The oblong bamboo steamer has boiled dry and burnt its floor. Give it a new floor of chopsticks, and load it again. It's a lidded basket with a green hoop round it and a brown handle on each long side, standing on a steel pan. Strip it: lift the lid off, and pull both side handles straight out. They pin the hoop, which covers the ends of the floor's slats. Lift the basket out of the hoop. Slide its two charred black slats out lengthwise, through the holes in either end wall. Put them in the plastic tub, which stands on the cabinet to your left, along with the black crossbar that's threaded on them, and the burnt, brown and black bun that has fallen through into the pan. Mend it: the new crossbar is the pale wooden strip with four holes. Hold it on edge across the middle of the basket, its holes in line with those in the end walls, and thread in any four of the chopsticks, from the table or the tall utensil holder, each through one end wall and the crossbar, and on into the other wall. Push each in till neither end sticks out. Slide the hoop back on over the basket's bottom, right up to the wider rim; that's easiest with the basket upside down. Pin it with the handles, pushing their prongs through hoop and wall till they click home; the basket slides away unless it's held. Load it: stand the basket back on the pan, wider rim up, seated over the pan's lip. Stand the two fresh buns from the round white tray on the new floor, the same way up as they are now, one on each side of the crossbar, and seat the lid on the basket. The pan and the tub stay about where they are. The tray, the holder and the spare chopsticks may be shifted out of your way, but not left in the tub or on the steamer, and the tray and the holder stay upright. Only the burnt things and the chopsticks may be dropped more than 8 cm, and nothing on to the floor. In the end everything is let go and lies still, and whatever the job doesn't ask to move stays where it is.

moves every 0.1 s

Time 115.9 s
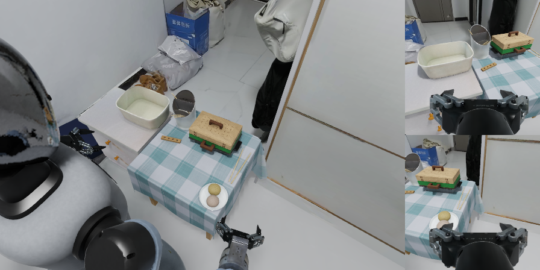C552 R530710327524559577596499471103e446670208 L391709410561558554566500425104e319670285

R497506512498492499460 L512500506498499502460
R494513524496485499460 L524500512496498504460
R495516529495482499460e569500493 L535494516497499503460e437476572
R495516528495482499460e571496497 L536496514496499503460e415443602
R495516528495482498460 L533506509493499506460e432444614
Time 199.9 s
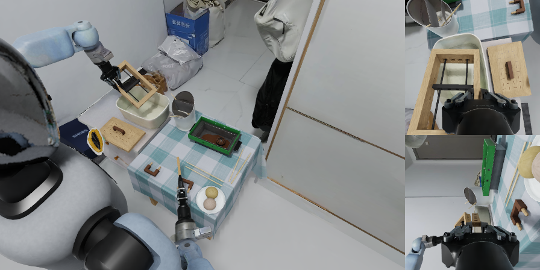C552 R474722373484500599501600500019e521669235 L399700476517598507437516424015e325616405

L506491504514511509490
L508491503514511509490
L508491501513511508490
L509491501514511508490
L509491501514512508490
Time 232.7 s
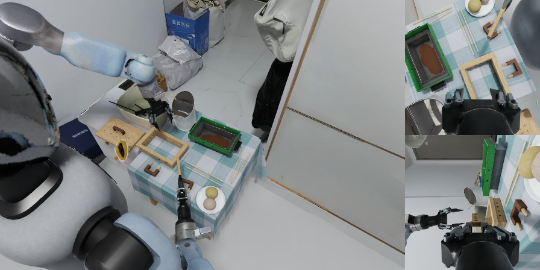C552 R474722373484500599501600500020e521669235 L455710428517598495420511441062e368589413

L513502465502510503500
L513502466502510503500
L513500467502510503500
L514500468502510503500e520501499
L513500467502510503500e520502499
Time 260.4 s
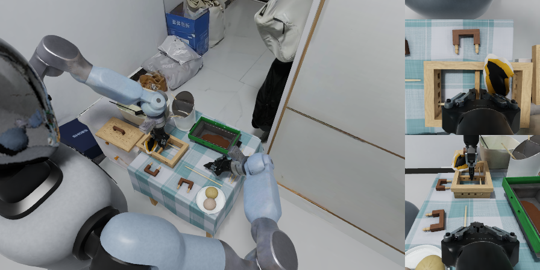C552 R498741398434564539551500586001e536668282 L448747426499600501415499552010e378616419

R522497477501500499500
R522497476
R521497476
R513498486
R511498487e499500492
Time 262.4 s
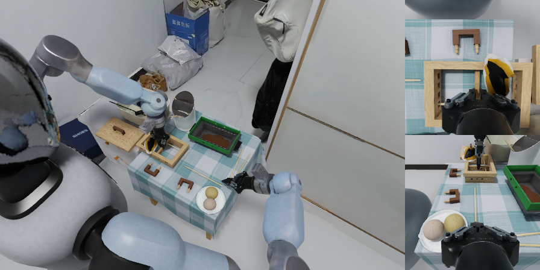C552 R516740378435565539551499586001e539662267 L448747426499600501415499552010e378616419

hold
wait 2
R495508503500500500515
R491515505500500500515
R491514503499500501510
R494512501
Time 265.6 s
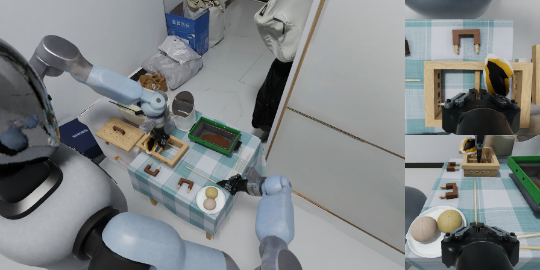C552 R511750381434564539551499586003e537667272 L448747426499600501415499552010e378616419

hold
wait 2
R501495499
R500489499
R499489498
R498492498
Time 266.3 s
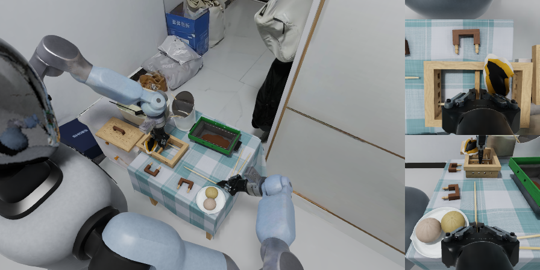C552 R511749379434565538550500586003e537666270 L448747426499600501415499552010e378616419

R498495497
R498495498
R498495499501501500497
R498495499
R500496501
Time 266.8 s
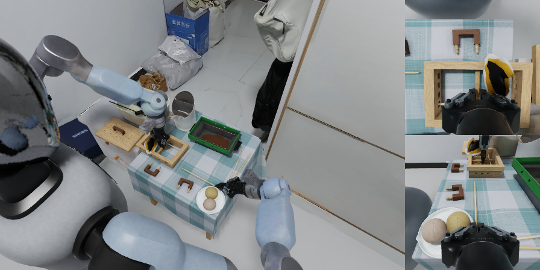C552 R509748377435565539551500586004e537665267 L448747426499600501415499552010e378616419

R501496503
R501496503
R502496503
R502496503
R502496503
R502496503
R502496503
R501496503
R501497502
R501498501
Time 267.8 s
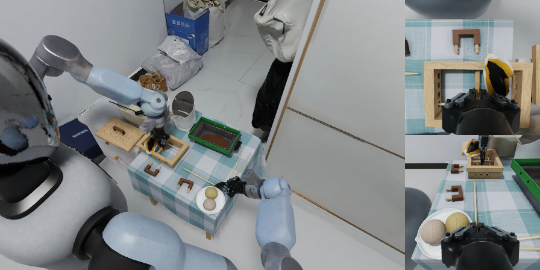C552 R509748378435565539551499586004e537665267 L448747426499600501415499552010e378616419

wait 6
R494498504
R490496507500501500497
R489496507
R490497505
R491499505
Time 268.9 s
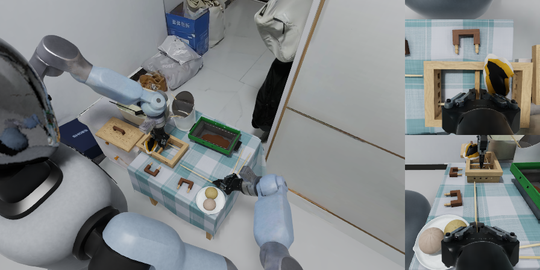C552 R506746380435565540552499585004e537665267 L448747426499600501415499552010e378616419

R492499505
R493500504
R496501502
R495501502
R494501503
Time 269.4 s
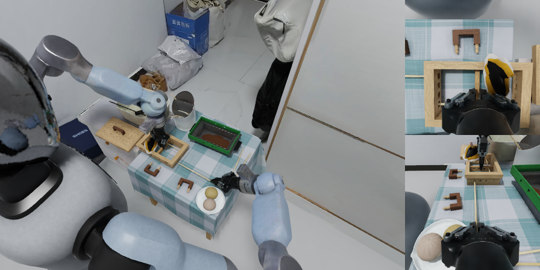C552 R504745382435564540552499585004e537665268 L448747426499600501415499552010e378616419

R493502503
R495502502
R498502500
R499502500
R499502500
R499502500
R499502500
R499502500
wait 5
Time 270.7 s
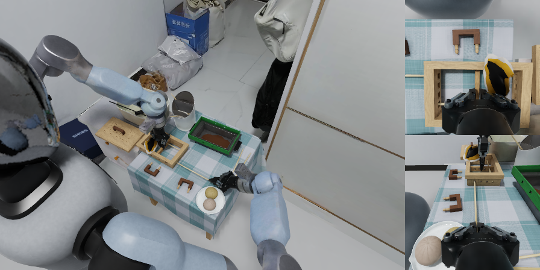C552 R502745382435564540552499586004e537666268 L448747426499600501415499552010e378616419

R500501501
hold
R499501501
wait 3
R499500500
hold
R498500500
hold
R498500500
R498500500
R498500501
R496499502
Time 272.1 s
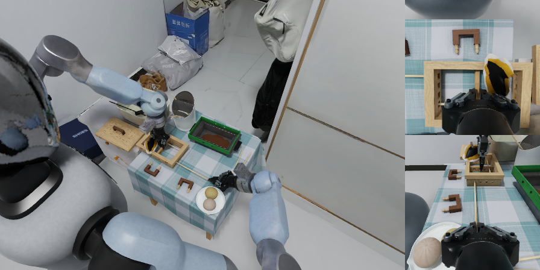C552 R502746383435565540552499585004e537666269 L448747426499600501415499552010e378616419

R495499502
R495499502
R497499501
hold
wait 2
R490500506
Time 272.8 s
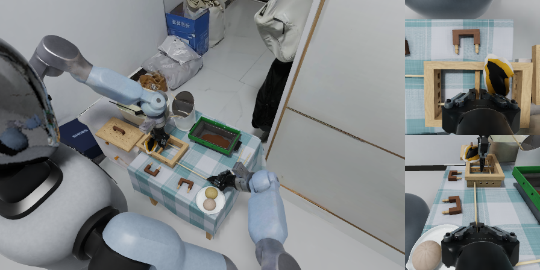C552 R500746384435565540552499585004e536667270 L448747426499600501415499552010e378616419

R479500513
R472499516
R473499516
R474499515
R474498515
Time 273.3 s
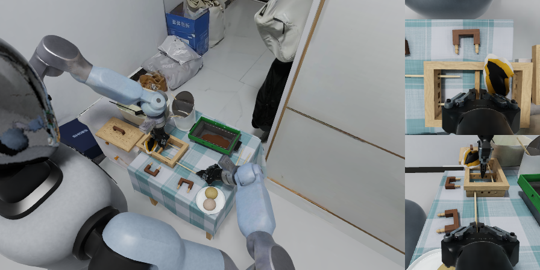C552 R487746392435565540552499585004e534671275 L448747426499600501415499552010e378616419

R480499512
R485499509e493509506
R489500506e494508504
R489499506
R485499509
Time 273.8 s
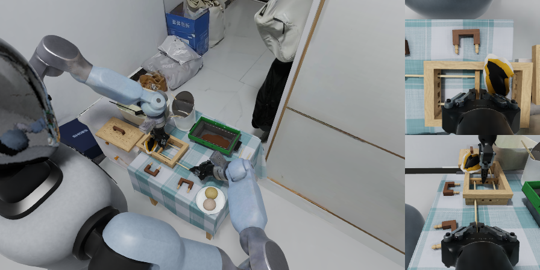C552 R480746396435565540552499585004e532674278 L448747426499600501415499552010e378616419

R480499512
R478499513
R482499510
R485499508
R492500504
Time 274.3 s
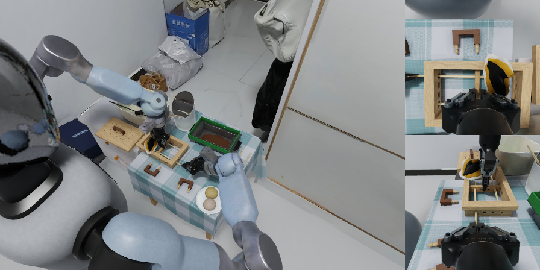C552 R471746401435565540552499585004e529677283 L448747426499600501415499552010e378616419

R493500504
R492500504
R491500504
R494500503
R494500503
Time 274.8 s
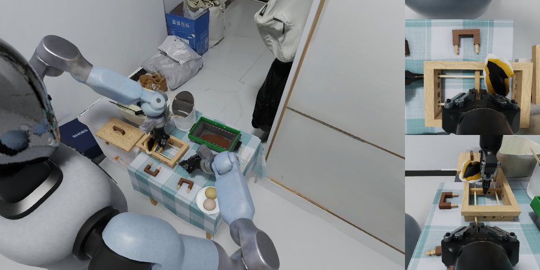C552 R468745404435565540552499585004e528679285 L448747426499600501415499552010e378616419

R494500503e495505502
R494500503e495506502
R495500502
R498500500
hold
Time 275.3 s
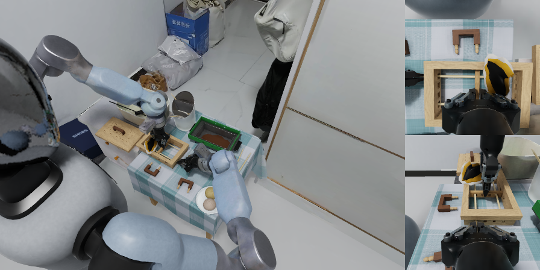C552 R466745405435565540552499586004e526680286 L448747426499600501415499552010e378616419

hold
hold
R500500499499500500514
R500500499499500500508
R500500500500500500505
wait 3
R505500497
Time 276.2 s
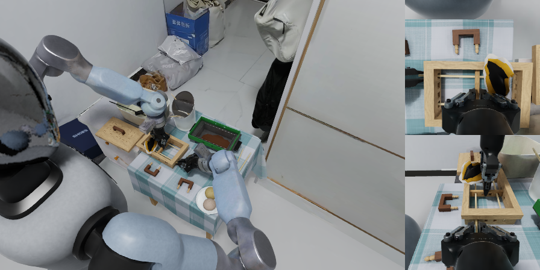C552 R466746405435565540552500585011e526680286 L448747426499600501415499552010e378616419

R510501494
R513502492
R508501496
R507501497
R507500496
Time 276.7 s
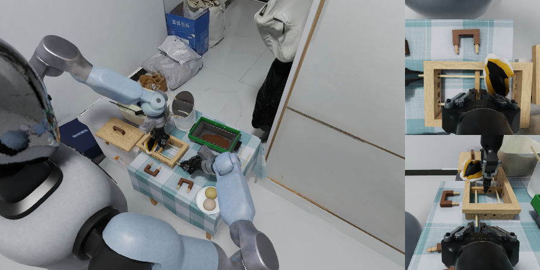C552 R469746402435565540551499586011e528679284 L448747426499600501415499552010e378616419

R509501496
R507501496500500501500
R507501496
R508502496
R506501497
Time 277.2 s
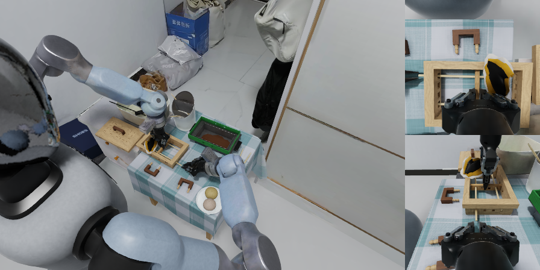C552 R472746401435564540551499586011e528678282 L448747426499600501415499552010e378616419

R504500499
R502500499
R502500500
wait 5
R500500501500500500494
R498500502500500500494
R494499504
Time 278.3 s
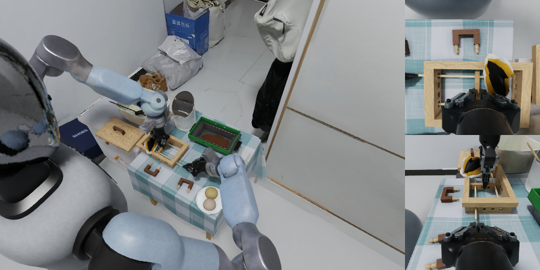C552 R473747400435564540552500586003e529678282 L448747426499600501415499552010e378616419

R491499506
R489500506
R488500506
R492500504
R493500504
